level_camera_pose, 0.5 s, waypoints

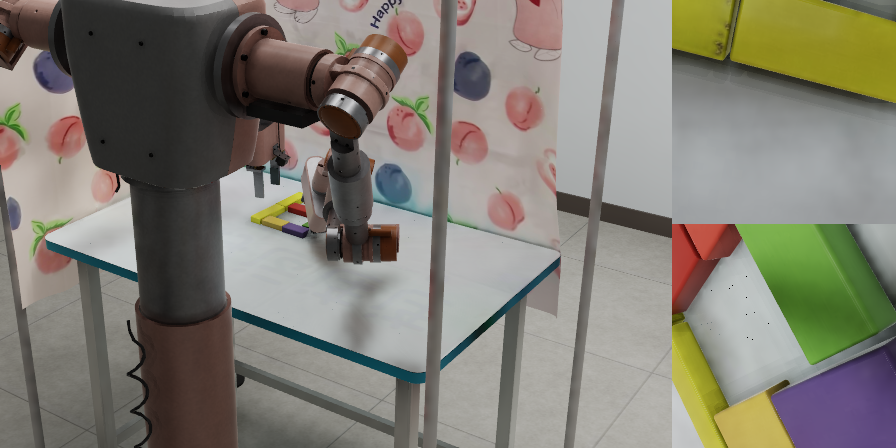R -60 972 2181, -17 72 67, 16 69 -70, 78. L -162 947 2297, 2 100 -1, -37 0 -93, 78. Camera 1015, 0 41 91, 100 0 0
R485743795483572567516569430078 L460737824502600499463500407078

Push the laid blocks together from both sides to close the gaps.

L457742827501600499447500415078
